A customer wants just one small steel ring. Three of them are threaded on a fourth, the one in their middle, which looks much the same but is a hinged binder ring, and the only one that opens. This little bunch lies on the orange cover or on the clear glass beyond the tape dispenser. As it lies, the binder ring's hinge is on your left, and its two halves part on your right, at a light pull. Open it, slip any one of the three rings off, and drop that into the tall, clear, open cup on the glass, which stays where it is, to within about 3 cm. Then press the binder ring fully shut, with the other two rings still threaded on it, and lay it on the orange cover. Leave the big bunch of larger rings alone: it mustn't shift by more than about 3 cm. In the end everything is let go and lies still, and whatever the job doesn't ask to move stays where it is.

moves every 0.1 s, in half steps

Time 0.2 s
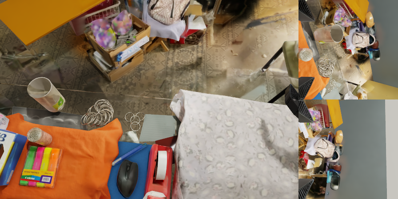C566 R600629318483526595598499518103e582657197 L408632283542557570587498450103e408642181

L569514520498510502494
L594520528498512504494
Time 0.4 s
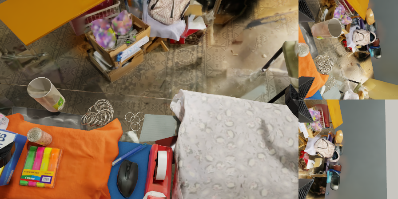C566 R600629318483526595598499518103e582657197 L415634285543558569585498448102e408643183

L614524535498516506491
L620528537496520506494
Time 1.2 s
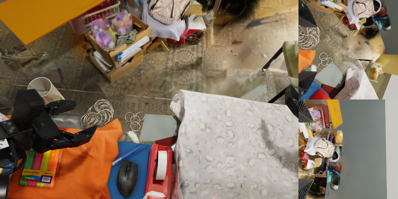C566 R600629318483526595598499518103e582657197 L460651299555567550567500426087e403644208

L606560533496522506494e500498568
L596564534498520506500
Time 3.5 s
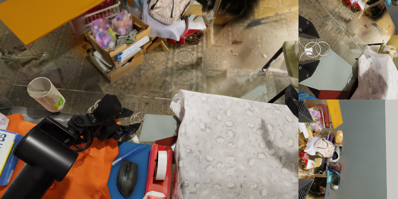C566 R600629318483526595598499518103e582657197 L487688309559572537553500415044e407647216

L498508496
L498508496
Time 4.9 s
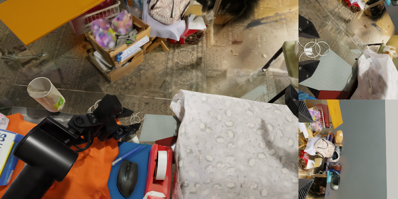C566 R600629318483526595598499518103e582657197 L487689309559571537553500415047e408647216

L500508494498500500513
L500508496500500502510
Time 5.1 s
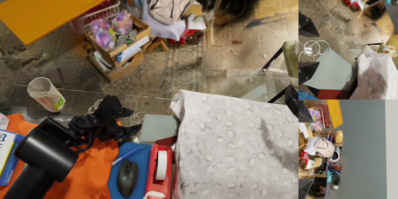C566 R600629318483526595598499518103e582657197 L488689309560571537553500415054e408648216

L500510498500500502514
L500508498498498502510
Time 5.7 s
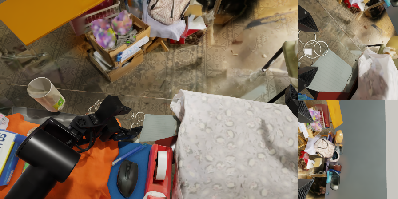C566 R600629318483526595598499518103e582657197 L488690310559571539554501416072e409648216

L506510492498502500511
L506510492496502500509
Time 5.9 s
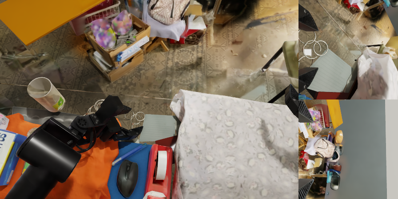C566 R600629318483526595598499518103e582657197 L488690310559571539554502416074e409648216

L504510492496502500507
L505510490496500500506
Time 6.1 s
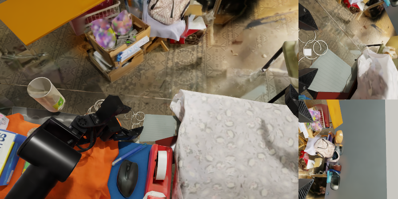C566 R600629318483526595598499518103e582657197 L488690310559571539554501416077e409648216

L503510490496500500505
L503510490
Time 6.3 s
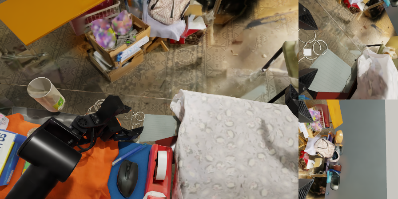C566 R600629318483526595598499518103e582657197 L488690310559571539554501416078e409648216

L503508490
L503508490
L503508490
L501508490
L501508490
L501508490
L501508490
L501508490
L500508492
L500508492
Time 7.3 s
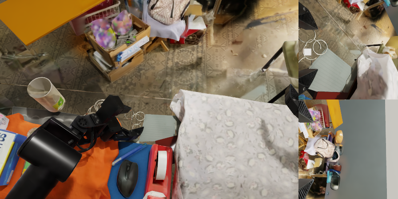C566 R600629318483526595598499518103e582657197 L489690310559571539554501416080e409648216

L498502492498500502492
L496494492498500502492
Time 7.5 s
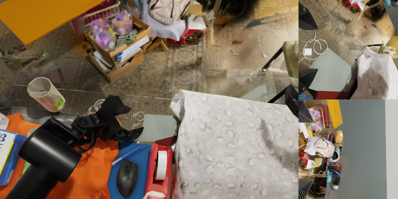C566 R600629318483526595598499518103e582657197 L488690310559571538554501416079e409648216

L500482496498500500489
L506470502500498498492
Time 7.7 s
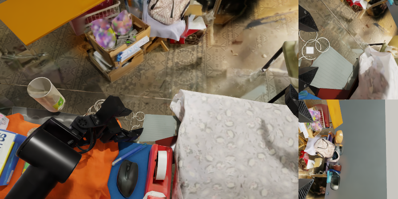C566 R600629318483526595598499518103e582657197 L488689308558573537554499416070e409648217

L525464514504494494486
L541462521508490493489
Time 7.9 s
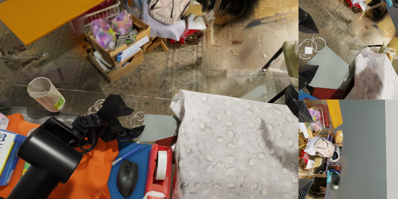C566 R600629318483526595598499518103e582657197 L490687309558571539557499418063e412650217

L539474516506492494483
L531482512506496494487
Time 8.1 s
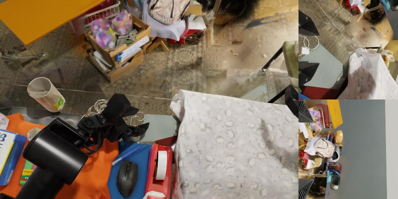C566 R600629318483526595598499518103e582657197 L494685310558570542559499419054e415651217

L517488509504498496492
L508492504
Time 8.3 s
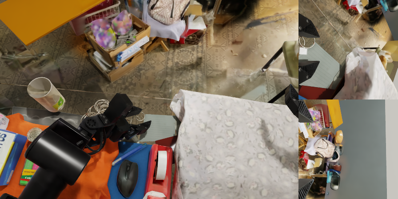C566 R600629318483526595598499518103e582657197 L495685310559569542559499419049e416652217

L500494506
L500492506
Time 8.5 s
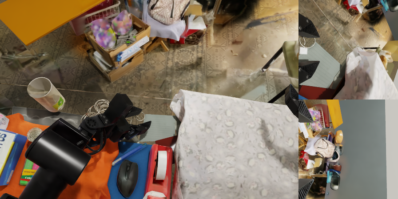C566 R600629318483526595598499518103e582657197 L495685310559569542559499419049e416652217

L500492506
L500492506
L500494506
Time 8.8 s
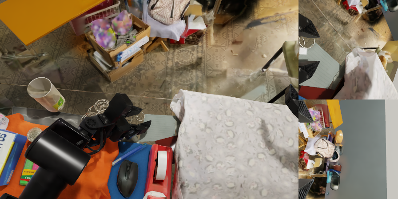C566 R600629318483526595598499518103e582657197 L495685310559569542559499419049e416652217

L500494504
hold
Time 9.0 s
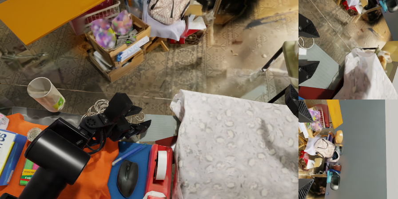C566 R600629318483526595598499518103e582657197 L495684311559569543559500419049e416652218

hold
hold
hold
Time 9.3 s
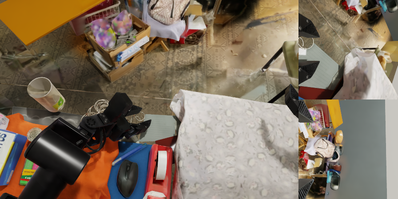C566 R600629318483526595598499518103e582657197 L495684311559569543559500419049e416652218

L500504500500500502482
L500506500500500502482
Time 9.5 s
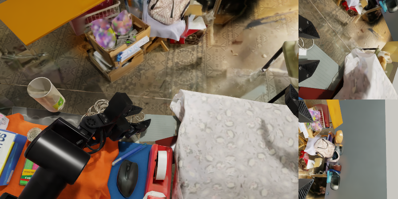C566 R600629318483526595598499518103e582657197 L495684311558569543559500419040e416652218

L502512500500500502470
L500518500498500502478
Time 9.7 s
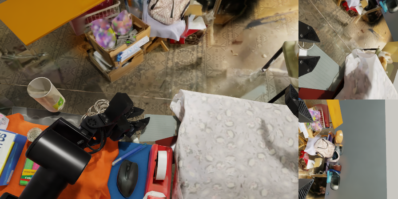C566 R600629318483526595598499518103e582657197 L495685311558569543559500420029e416652218

L500518498498500500482
L500514498500500500491
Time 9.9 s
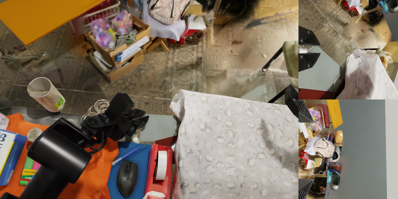C566 R600629318483526595598499518103e582657197 L495686311558569543559500420013e416652218

L500516496500500500495
L500516496
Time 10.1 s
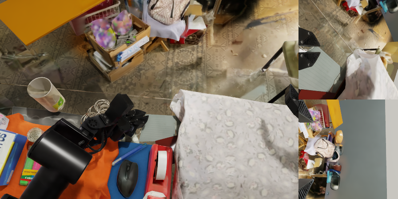C566 R600629318483526595598499518103e582657197 L495687311558569543560501420011e416652217

L500512494
L500506496
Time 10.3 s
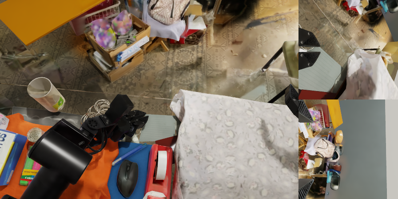C566 R600629318483526595598499518103e582657197 L495688311558569543560500420010e416652217

L500504496498500500490
L500504496498500500490
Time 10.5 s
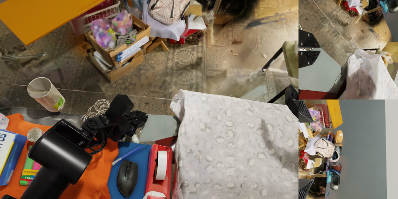C566 R600629318483526595598499518103e582657197 L495688311558569543560500420004e416652217

L500504496498500500495
L500504496
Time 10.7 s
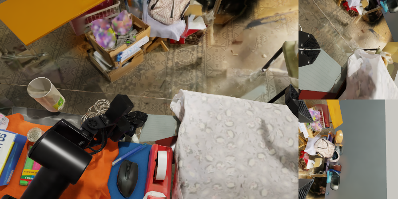C566 R600629318483526595598499518103e582657197 L495688311558569543560500420002e416652217

L500504496
L500504496
L502502494
L507500490
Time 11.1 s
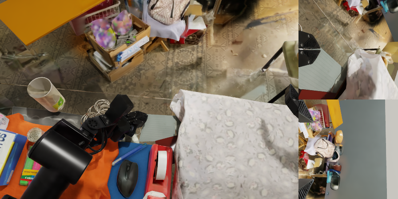C566 R600629318483526595598499518103e582657197 L495688311558569543560500420002e416652217

L511500485
L517498479
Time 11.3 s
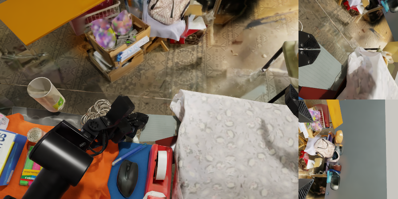C566 R600629318483526595598499518103e582657197 L496688309558569543560500420002e417653216

L517498479
L519498479
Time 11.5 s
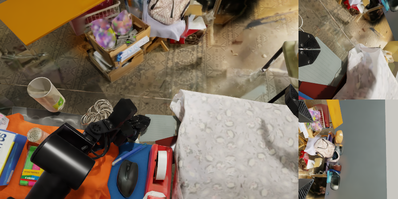C566 R600629318483526595598499518103e582657197 L498688308558570543560499420002e417653215

L517498481
L517498479
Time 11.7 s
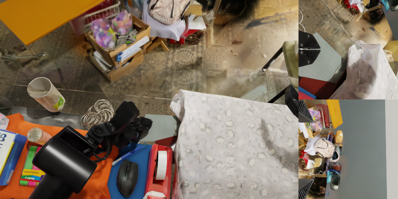C566 R600629318483526595598499518103e582657197 L500688305558570543560499420002e418654214

L515484485
L513468487
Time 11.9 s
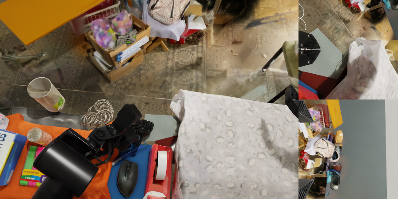C566 R600629318483526595598499518103e582657197 L501687303558570542560499420002e419654214

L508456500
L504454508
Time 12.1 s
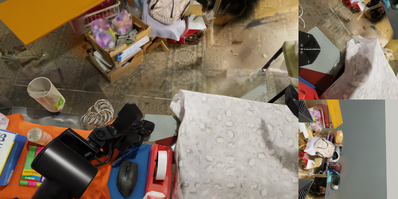C566 R600629318483526595598499518103e582657197 L501684302558570541559498420001e420654215

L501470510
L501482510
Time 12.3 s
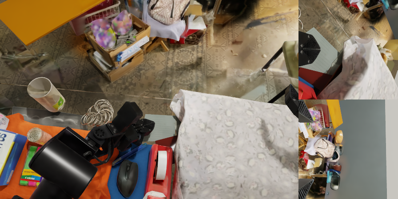C566 R600629318483526595598499518103e582657197 L502682302558570542559499420000e420654216

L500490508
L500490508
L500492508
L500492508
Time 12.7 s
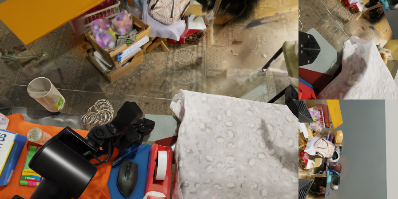C566 R600629318483526595598499518103e582657197 L502682302558570542559499420000e420654216

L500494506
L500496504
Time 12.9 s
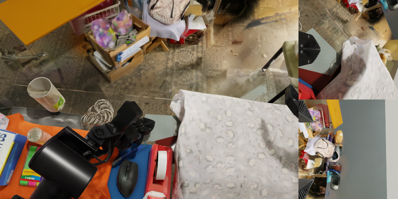C566 R600629318483526595598499518103e582657197 L502681303558570542559499420000e420654216

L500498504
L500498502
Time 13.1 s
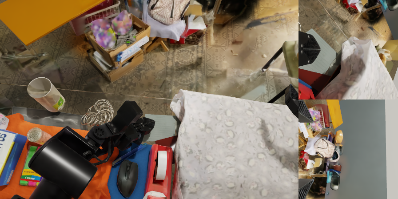C566 R600629318483526595598499518103e582657197 L502681303558569543559500420000e420654216

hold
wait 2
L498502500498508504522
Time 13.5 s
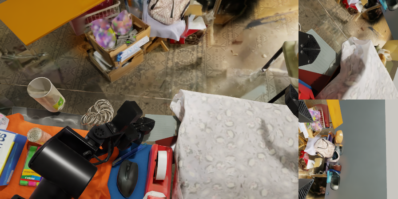C566 R600629318483526595598499518103e582657197 L502681303558570542559499419001e419654217

L496504498498516506522
L492510500495524512539
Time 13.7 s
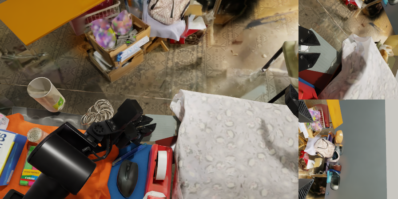C566 R600629318483526595598499518103e582657197 L502681302560571537553499415020e417652221

L492514498493530514527
L494512506497526512537
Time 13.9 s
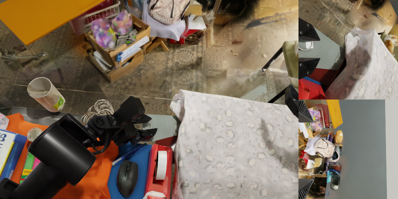C566 R600629318483526595598499518103e582657197 L502682302560574530546499411036e413649226

L496512508499520510526
L498508500498510506517
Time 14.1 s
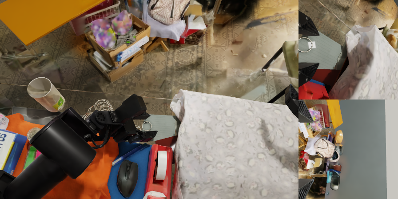C566 R600629318483526595598499518103e582657197 L501683303560576525539500408058e411646230

L498502502498502502506
hold
